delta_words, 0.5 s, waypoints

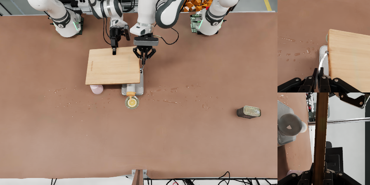R -169 904 554, 1 1 -100, -6 -100 -1, 17. L 11 865 475, -6 83 -56, -100 -8 0, 8. Camera 1063, -2 95 32, 100 2 0

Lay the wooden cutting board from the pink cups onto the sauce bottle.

R left 1 up 6 near 1 tipaway 0 close 17 L left 3 down 1 away 1 tipaway 0 close 8
